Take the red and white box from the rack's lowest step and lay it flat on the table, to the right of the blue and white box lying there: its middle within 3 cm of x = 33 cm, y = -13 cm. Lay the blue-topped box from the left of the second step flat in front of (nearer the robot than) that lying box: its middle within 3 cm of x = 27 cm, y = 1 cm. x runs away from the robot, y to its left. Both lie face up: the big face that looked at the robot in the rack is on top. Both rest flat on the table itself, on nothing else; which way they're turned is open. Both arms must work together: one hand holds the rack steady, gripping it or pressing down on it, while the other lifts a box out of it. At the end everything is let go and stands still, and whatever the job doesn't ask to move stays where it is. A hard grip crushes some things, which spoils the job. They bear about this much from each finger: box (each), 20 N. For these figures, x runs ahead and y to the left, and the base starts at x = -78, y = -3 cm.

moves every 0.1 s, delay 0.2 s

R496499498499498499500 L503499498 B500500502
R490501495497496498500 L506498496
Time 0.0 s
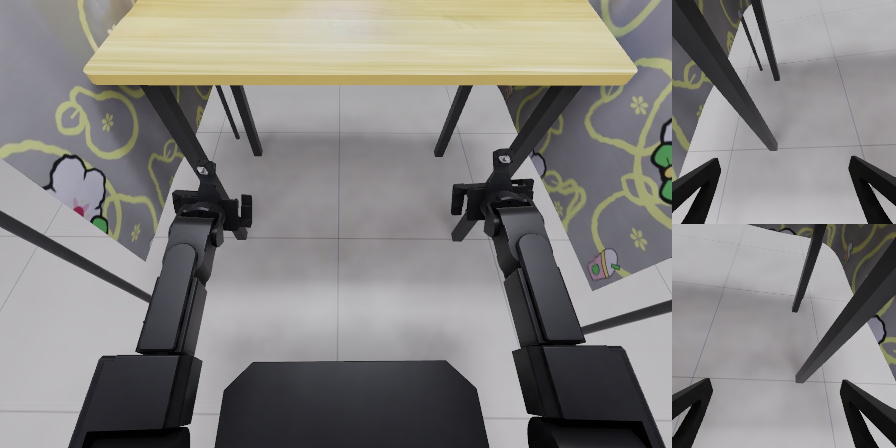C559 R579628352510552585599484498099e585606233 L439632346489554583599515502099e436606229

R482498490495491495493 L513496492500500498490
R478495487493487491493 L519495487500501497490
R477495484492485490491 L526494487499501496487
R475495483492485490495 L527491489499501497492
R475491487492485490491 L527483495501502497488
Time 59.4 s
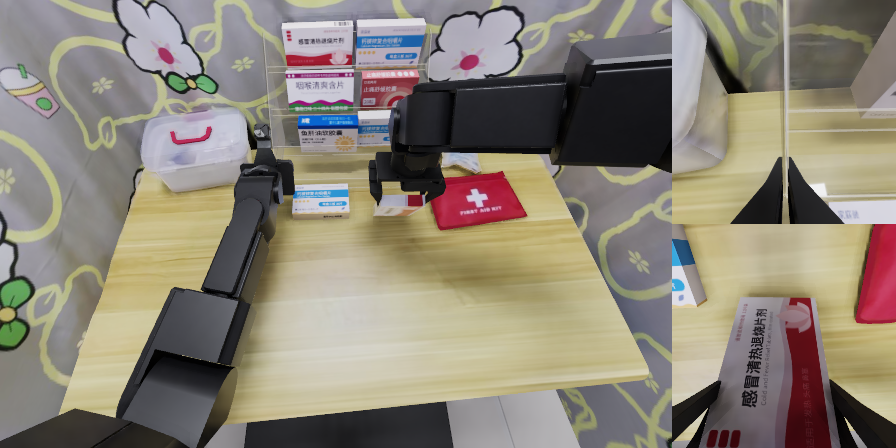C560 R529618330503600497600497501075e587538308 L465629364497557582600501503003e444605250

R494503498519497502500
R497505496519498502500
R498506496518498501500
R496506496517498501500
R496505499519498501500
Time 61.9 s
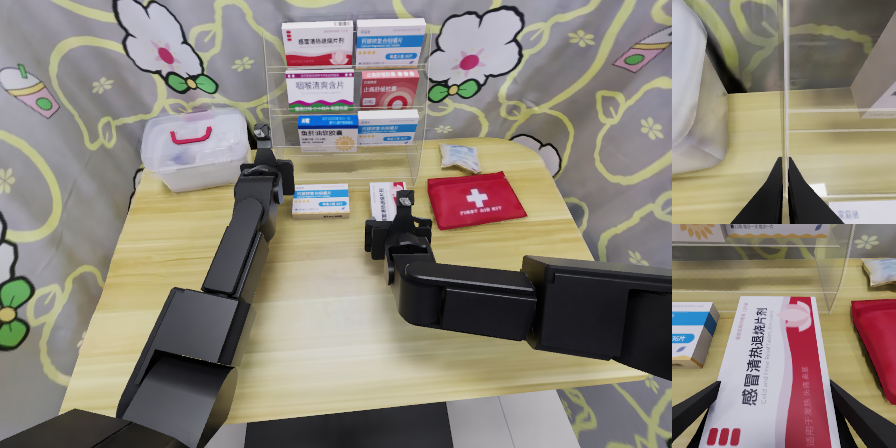C560 R528633332499552585600499502075e592584279 L465629364497557582600501503003e444605250

R500498502
R500498502
R501498502
R501499501
R500500500
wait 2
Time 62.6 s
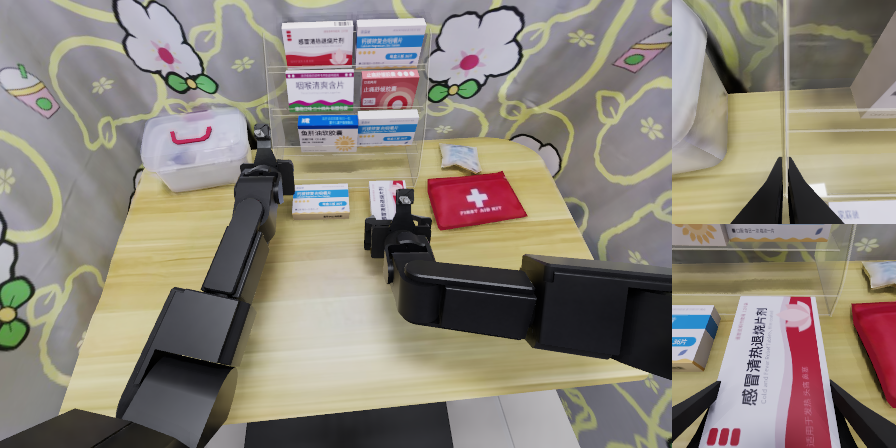C560 R528632333499552586600499502075e592584279 L465629364497557582600501503003e444605250

R500503501 L500500500500500500514
R500506503 L500500500500500500505
R500512505499499500500 L500500499500500500512
R500518506 L500499499500500500509
R502519506 L500494493500500500516
R502519505498501500500 L500490487500500500510
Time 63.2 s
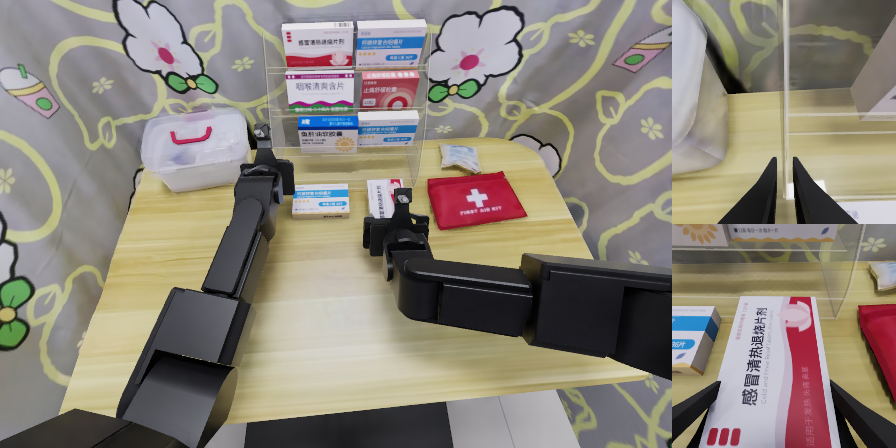C560 R527635336497550586600499504075e592584279 L465629364497557582600501503017e444606249

R501516500 L501482480500502501507
R502515497 L501479476498504504500
R501512495 L503474483497508508507
R501510495 L500471491496510512506
R501508494497500501514 L499470497495511514508
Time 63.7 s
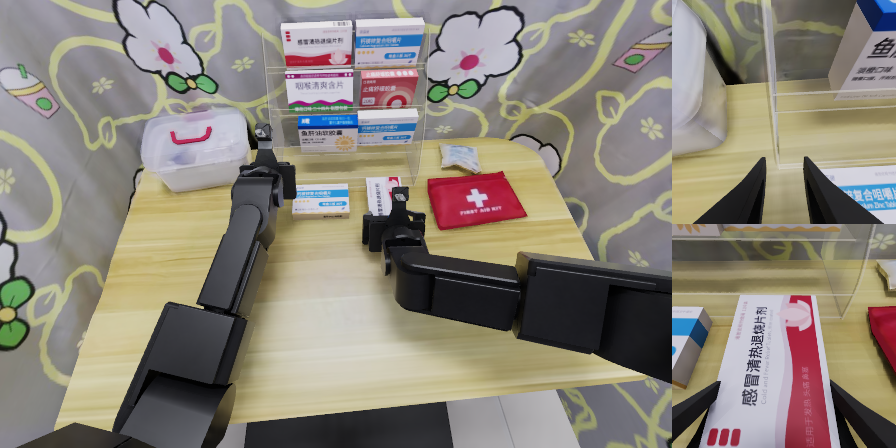C560 R527638339497550587600499504075e591585279 L469623355501562578600503497031e442606247

R501508494 L502465503495513514506
R502507493498501500508 L502461507497513515509
R502507493 L501463505496512515506
R501506494498500500509 L504471504495513514507
R500503497499500500509 L506472507495514512500
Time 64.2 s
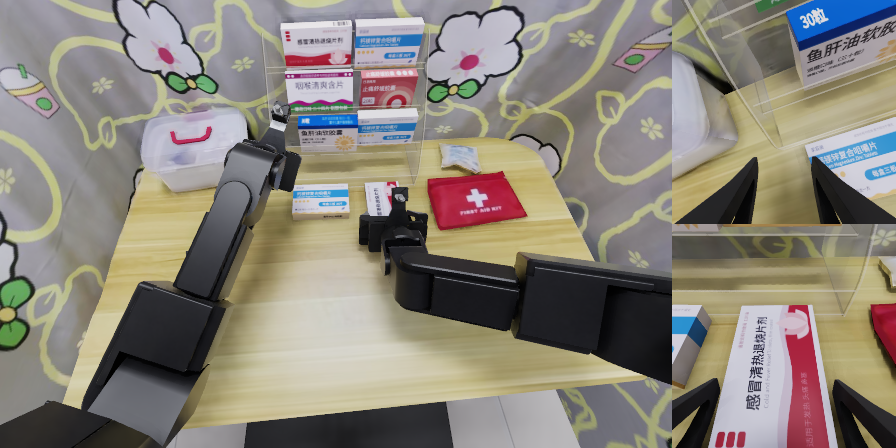C560 R527639338497551586600500503087e590585279 L471613353500575566593524473043e434601256

R501495498499500500507 L507477510495515511500
R500489497 L508481513496516511500
R499476500499499501500 L508489513494515512500
R500467503498498501500 L507495514492514512500
R510464518500499501495 L507494515492514511500
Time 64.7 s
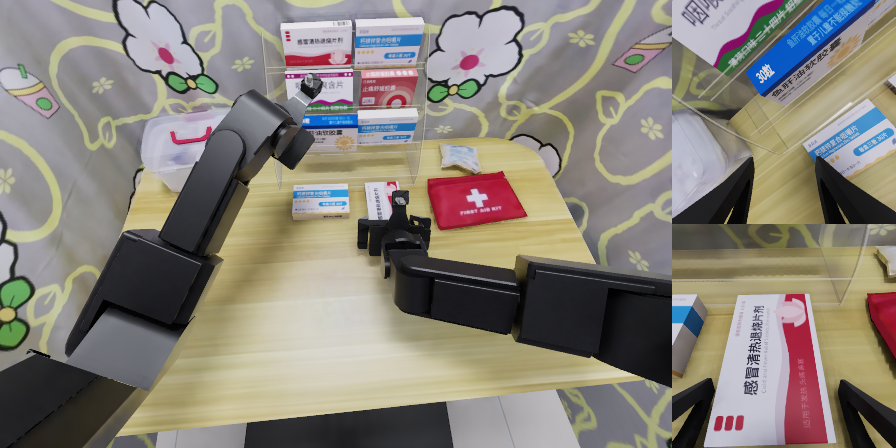C560 R527639336498555584600499502096e592584279 L479603356505582558575535444047e430591270

R516468527501499501495e519479510 L506493515493514511500e493467535
R514481519501499500495e514488504 L502497510496508507500e491474524
R517484521503500500495 L496498510497506508500
R517485526501499501495 L498500509494509509500
R523483530501501500495 L500498511494509509500
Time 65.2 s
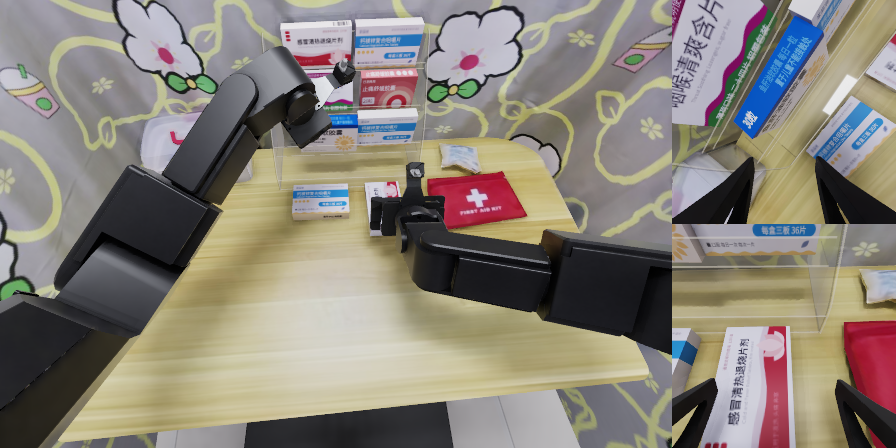C560 R532630343496557582600500504089e598577283 L486600360507588548555537425047e430579285

R529484534502502498495 L503492514495509508500
R526488533501501499495 L510494511494512508500e503464528
R522490528501502499495 L510497509495509506500e501466524
R519494529501503498495 L503496513496509509500
R512500528500501499495 L504500511493511509500
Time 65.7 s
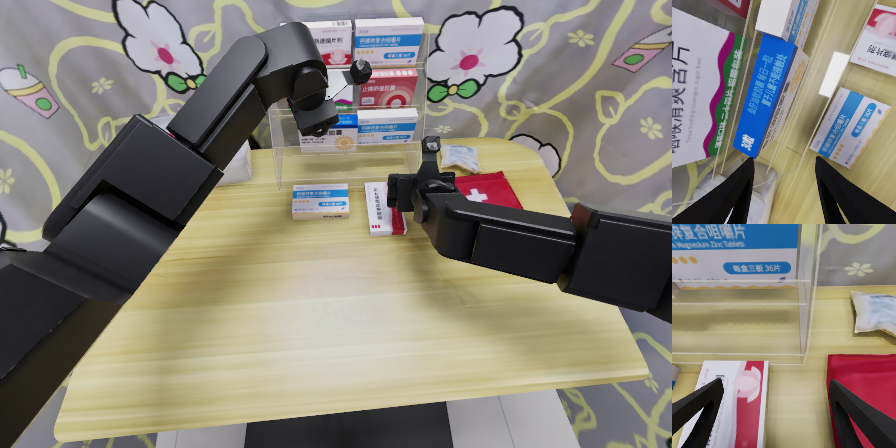C560 R541625355496558582600501504080e602570286 L491597364504592538534534412047e431568295

R511499523501501499495 L503500510495507507500e508469519
R507499520502502499495e496500503 L505502512496507504500e508468518
R500502517502500500495 L498507514496508507500
R498502514502500500495 L494508513495504506500
R501502508501501499495 L500507510496504503500
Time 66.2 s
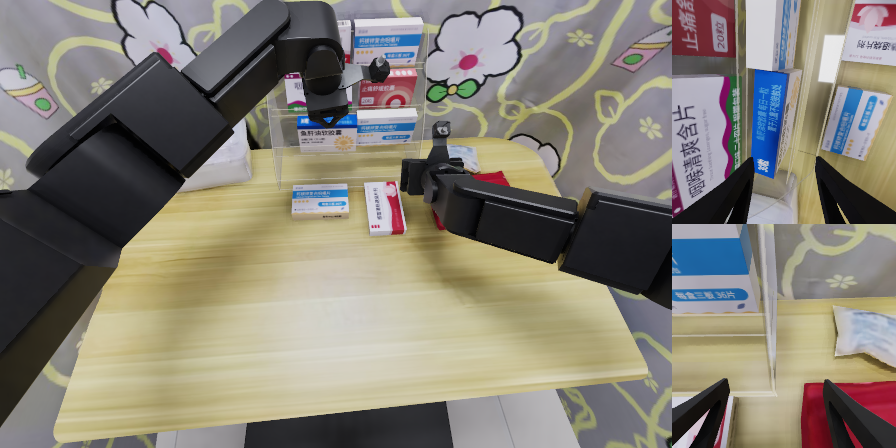C560 R545628365497558581600500504070e602568287 L494598369502596529514529405047e436554303

R500498506501500500495 L499506509497503502500e509480509
R498497505501500500495 L495505509498501503500e507480508
R498497504501500500495 L493503509499502504500
R497497504501500500495 L497504507499502503500
R498496504501500500495 L498504507499502503500
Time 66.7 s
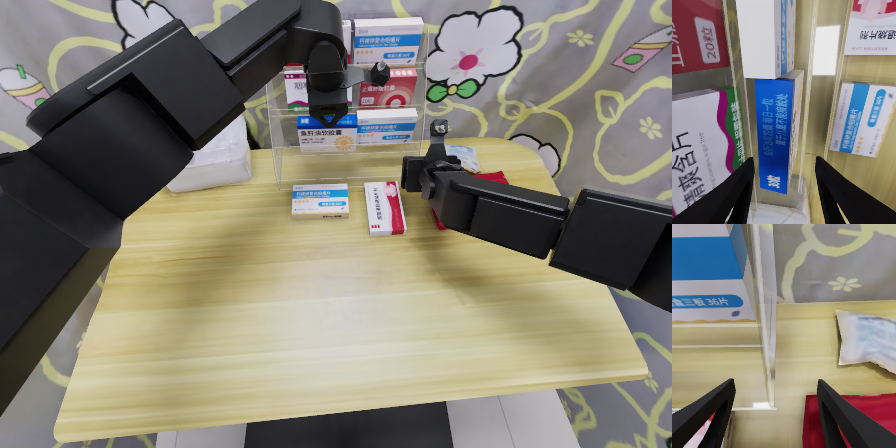C560 R546630366498558581600500503061e601569288 L496601372502597524506524403047e441547308

R497496504501499500495 L498503507498502502500
R498495503501499500495 L495500507
R499496503501500500495 L493499505
R498497502501500500495 L494499503
R498497502501500500495 L495499502
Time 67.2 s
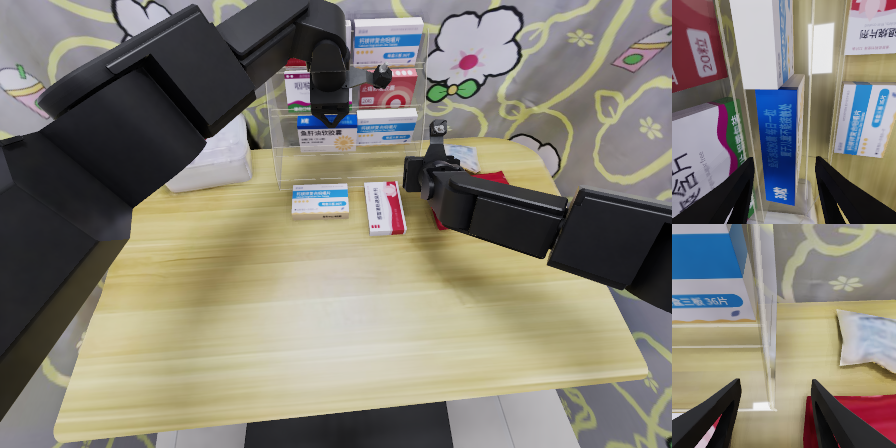C560 R546630366498559581600500503052e601569288 L497603373502598521503521402047e445544309

R499497501501500500495 L494499502
R500498501500500500495 L495499502
R500498501500500500495 L495499503
R501497502501500500495 L495499503
R500497502501500500495 L496498502
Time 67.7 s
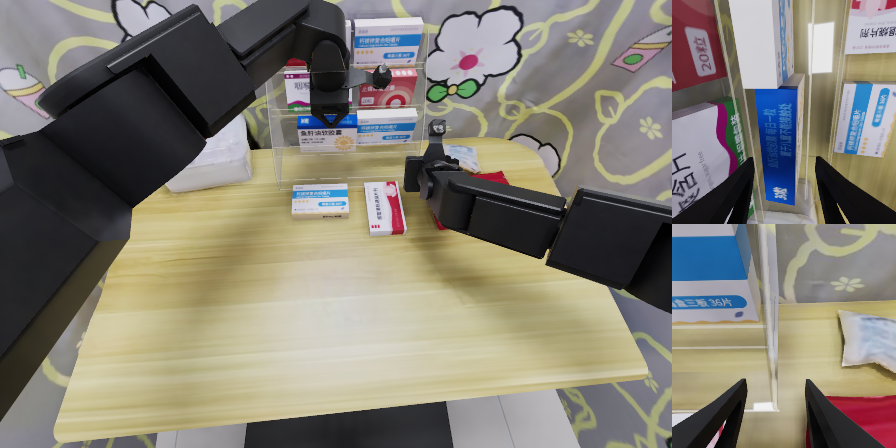C560 R545630366497558581600500503043e600569288 L496603373501598522502521402047e445544309

R501498501500500500495 L499499500
R500499501500500500495
R501499501500500500495
R500500500500500500495
R501499500500500500495
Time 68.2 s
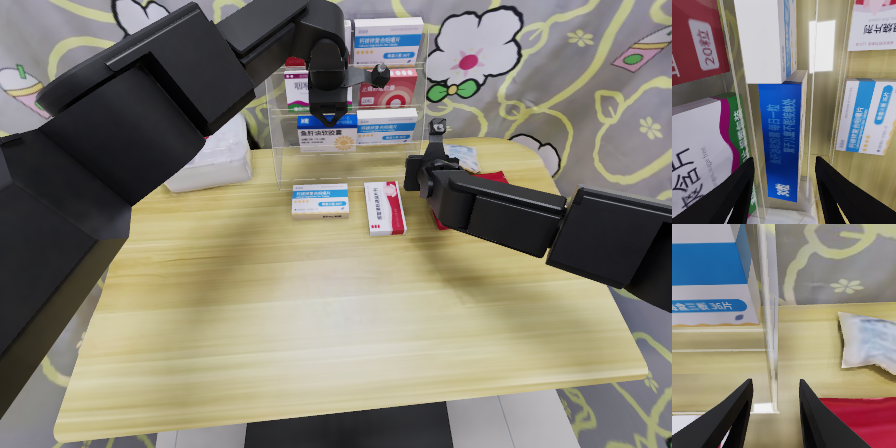C560 R545629367497558581600500503033e600569288 L496603374501598522503522402047e445543309

R501500500500500500495
R500499500500500500495
R500500500500500500495
R500499500500500500495
R500500500500500500495
